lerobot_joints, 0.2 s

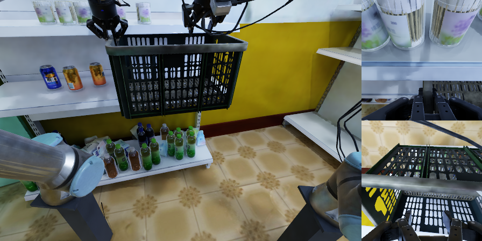R joints 149 -93 83 -111 -118 31, 289 5 1016, 63 14 -76, -31 95 -8, 62. L joints -109 -58 -104 -83 110 -214, 314 330 971, 48 18 -86, 33 -94 -2, 17. Camera -347 15 1086, 82 7 -57, 9 -100 0
{"right_j1.pos": 148.5, "right_j2.pos": -92.7, "right_j3.pos": 83.0, "right_j4.pos": -110.6, "right_j5.pos": -117.6, "right_j6.pos": 30.9, "right_grip.pos": 70, "left_j1.pos": -109.4, "left_j2.pos": -58.1, "left_j3.pos": -104.1, "left_j4.pos": -82.8, "left_j5.pos": 109.6, "left_j6.pos": -213.8, "left_grip.pos": 19}

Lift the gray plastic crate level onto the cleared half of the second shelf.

{"right_j1.pos": 163.5, "right_j2.pos": -95.0, "right_j3.pos": 91.1, "right_j4.pos": -121.6, "right_j5.pos": -129.6, "right_j6.pos": 41.8, "right_grip.pos": 70, "left_j1.pos": -109.4, "left_j2.pos": -58.1, "left_j3.pos": -104.1, "left_j4.pos": -82.8, "left_j5.pos": 109.6, "left_j6.pos": -213.8, "left_grip.pos": 0}
